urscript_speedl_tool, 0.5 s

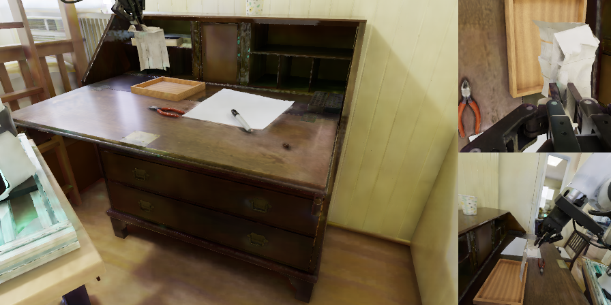R -276 66 954, 18 91 37, 41 -41 81, 9. Camera 302, 0 47 88, 100 -1 0

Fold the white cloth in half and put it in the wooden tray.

speedl(in_tool([0.002, 0.000, 0.001, 0.00, 0.00, 0.00]), a=5)
rq_move(255)
